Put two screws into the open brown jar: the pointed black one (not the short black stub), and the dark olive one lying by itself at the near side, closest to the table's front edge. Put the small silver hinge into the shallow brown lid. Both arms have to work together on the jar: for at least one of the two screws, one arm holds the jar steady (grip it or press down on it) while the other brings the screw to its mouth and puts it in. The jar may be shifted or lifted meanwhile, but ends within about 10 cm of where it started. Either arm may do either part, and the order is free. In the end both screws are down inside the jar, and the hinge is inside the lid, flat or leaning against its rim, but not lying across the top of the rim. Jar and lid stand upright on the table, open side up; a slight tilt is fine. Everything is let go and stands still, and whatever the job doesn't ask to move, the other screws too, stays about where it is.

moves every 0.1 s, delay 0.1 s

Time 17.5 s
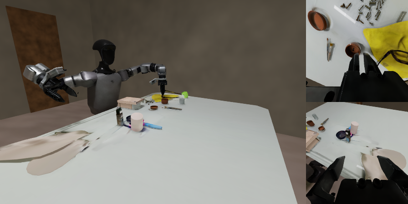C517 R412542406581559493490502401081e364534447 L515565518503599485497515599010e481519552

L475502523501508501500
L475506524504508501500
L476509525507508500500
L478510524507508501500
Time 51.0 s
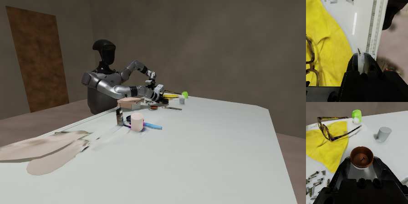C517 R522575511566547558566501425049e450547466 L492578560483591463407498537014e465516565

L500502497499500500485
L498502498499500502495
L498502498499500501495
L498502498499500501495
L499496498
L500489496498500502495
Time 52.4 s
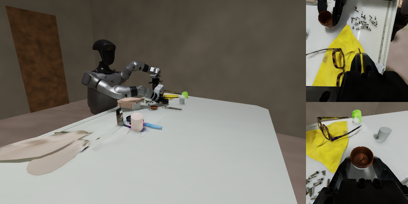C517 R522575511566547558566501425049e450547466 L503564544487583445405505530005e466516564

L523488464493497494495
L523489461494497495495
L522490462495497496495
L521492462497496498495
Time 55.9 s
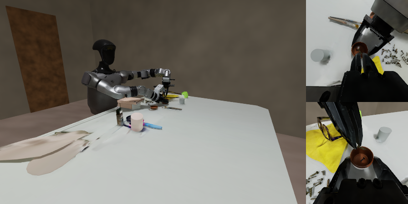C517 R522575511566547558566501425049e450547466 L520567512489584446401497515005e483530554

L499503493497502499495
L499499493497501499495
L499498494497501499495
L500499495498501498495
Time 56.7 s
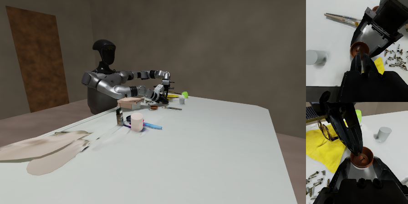C517 R522575511566547558566501425049e450547466 L520571511488584446401496516005e483532554

L501495495498501499495
L500494495
L500494495
L501493495498501498495
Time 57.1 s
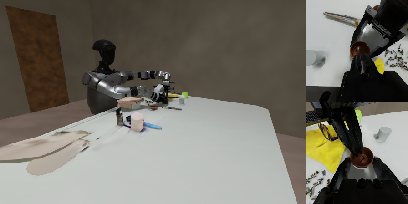C517 R522575511566547558566501425049e450547466 L520572511488584446401496516005e483532554

L501493495497501498495
L501493495497501498495
L501493495497501498495
L501493495498502498495
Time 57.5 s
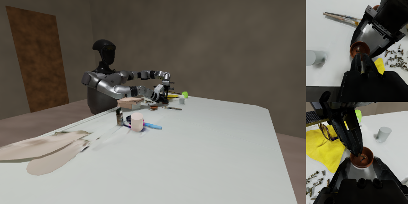C517 R522575511566547558566501425049e450547466 L520572511488583446401496515005e483532554

L501493496498502498495
L501494496498501498495
L500495497
L501495497
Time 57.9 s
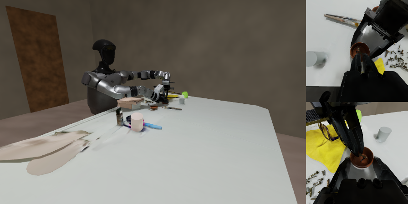C517 R522575511566547558566501425049e450547466 L520571511488583446401497516005e483532554

L500495497
L501496496
L500496496
L501496497
L500495497
L500495497
L500495496
L500496497
L500496497498501499514
L501495497498501499506
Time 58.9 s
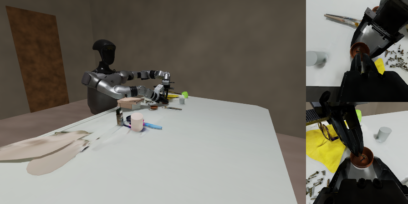C517 R522575511566547558566501425049e450547466 L520572511489583446401497516007e483532554

L501495497
L501495497
L501495496
L501495496
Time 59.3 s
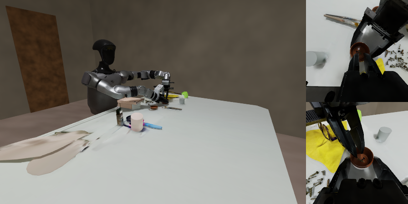C517 R522575511566547558566501425049e450547466 L520571511489583446401497516011e483532554

L501495496
L502482501496496499500
L502468506493491499500
L503458520490487500500
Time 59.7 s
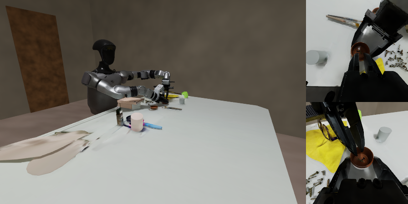C517 R522575511566547558566501425049e450547466 L521567512492582443401498511011e481530556

L504456528489487500500
L504471521492492500500
L502485508495497500500
L500496499
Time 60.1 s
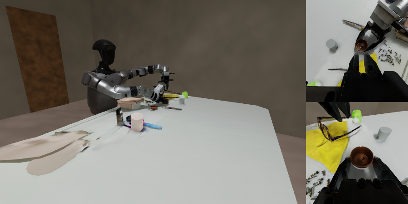C517 R522575511566547558566501425049e450547466 L522557520499577436400498499011e477525559

L500498499
L500498498
L500498498
L500498498
L500498498
L500498498
L500498498
L500498499
L500498499
L500498499
R500500500500500500517
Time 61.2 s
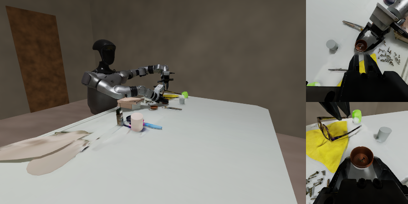C517 R522575511566547558566501425049e450547466 L522557520499577436400498500011e477525559

R500500500500500500517 L500498499
R501498501501499499512
R501495502
R501496501
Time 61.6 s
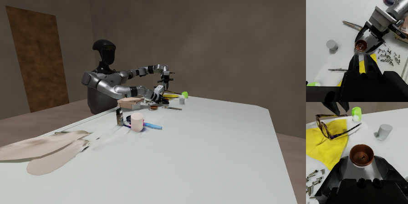C517 R521577510566548558565502424065e450547466 L522557520499576436400498500011e477525559

R501496502
R501496502
R498490499
R496483497
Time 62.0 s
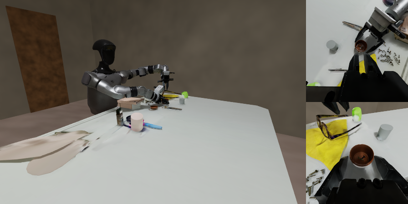C517 R521576511565548558566502425065e449548464 L522557519499576435400498500011e477525559

R484471486500501499500
R475463477501503500500
R469464473501503500500
R470469478501502499500
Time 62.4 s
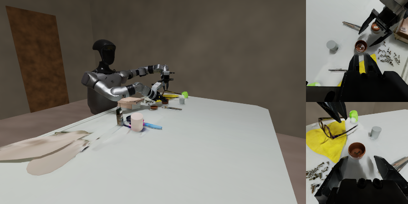C517 R514568502567550555563501422065e446549455 L522556519499576435400498500011e477525559

R474474477501503499500
R476477474502504499500
R477479472502505499500
R480481471501505499500
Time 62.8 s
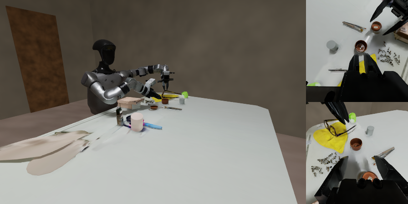C517 R505563492569551551559501419065e441550447 L522556519499576435400498500011e477525559

R486484482501503498500
R489487484501503498500e492504493
R491490484501504498500
R492490482501504499500
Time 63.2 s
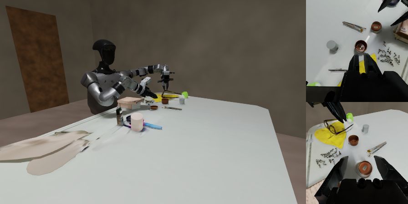C517 R500560486571551548556501417065e437552443 L522556519499576435400498500011e477525559

R493491484501503499500
R494492487501503499500
R496493489501503498500
R497493492
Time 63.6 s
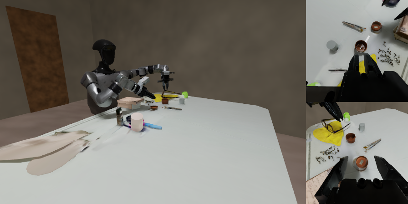C517 R498559482572552546553501415065e435552441 L522556519499576435400498500011e477525559

R498494492e493494490
R498494493e494493490
R497495494501501499500
R497494498
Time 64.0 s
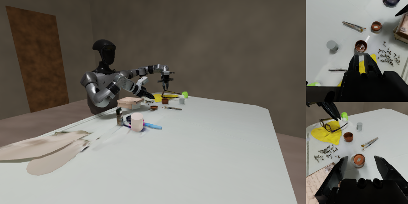C517 R497559479573552545552501415065e433551439 L522556519499576435400498500011e477525559

R499494497
R500494496
R501495497
R501495497
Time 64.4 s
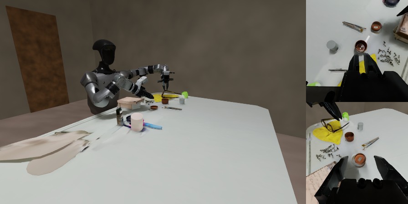C517 R496559479573552545552501415065e433551438 L522556519499576435400498500011e477525559

R501495498
R502495498
R502495498
R502495498
R502495498
R502495498
R501495498
R501496498
R500498499
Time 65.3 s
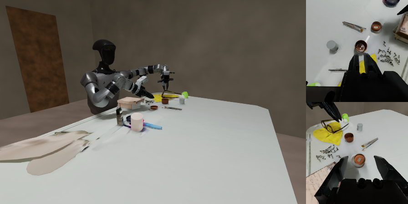C517 R496558478574551545552501414065e432551438 L522556519499576435400498500011e477525559

hold
hold
hold
hold
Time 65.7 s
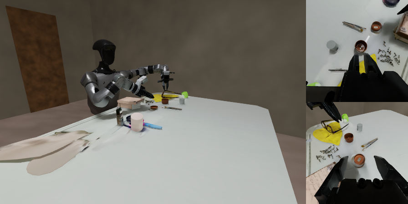C517 R496558478574551545551501414065e432551438 L522556519499576435400498500011e477525559

hold
hold
hold
hold
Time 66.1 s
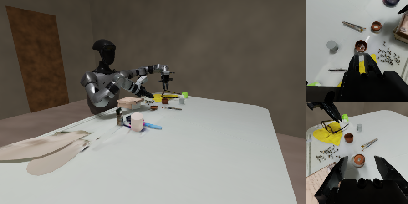C517 R496558478574551545551501414065e432551438 L522556519499576435400498500011e477525559

hold
hold
hold
hold
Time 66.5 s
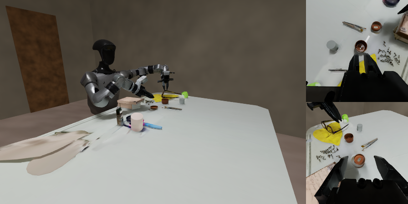C517 R496558478574551545551501414065e432551438 L522556519499576435400498500011e477525559

done
